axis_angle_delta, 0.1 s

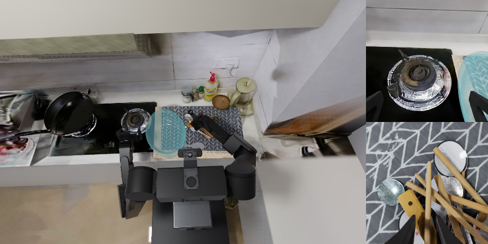R 498 -51 52, 36 34 -87, 70 -72 0, 23. L 401 347 199, 93 1 -37, 2 -100 3, 100. Camera -171 23 1298, 48 0 -88, -3 -100 -2

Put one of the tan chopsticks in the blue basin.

right position: 0.0 -0.1 -0.2; rotation: -0.13 -0.19 0.97 0.3; gripper: 2.1
left position: 0.0 0.0 0.0; gripper: 9.9
